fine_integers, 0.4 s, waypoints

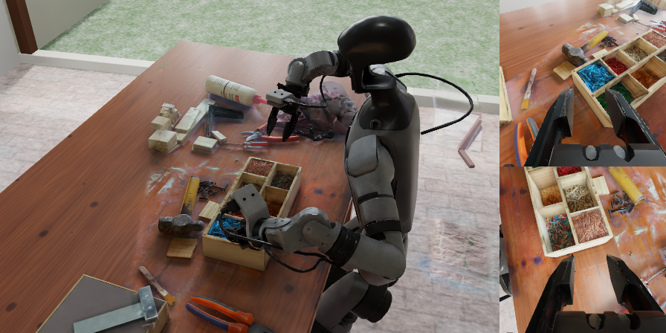R 256 -107 122, 15 59 -79, 97 -26 -1, 40. L 223 257 126, 72 -46 -53, -53 -85 1, 40. Camera -68 951 837, 28 -75 -59, -94 -35 0
25577,-10686,12230,-20998,-16040,-7063,3982,22289,25656,12559,24304,-6949,13445,3957

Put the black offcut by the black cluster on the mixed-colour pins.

26405,-11058,13301,-20880,-15389,-7917,3984,22252,25674,12577,24310,-7004,13391,4028
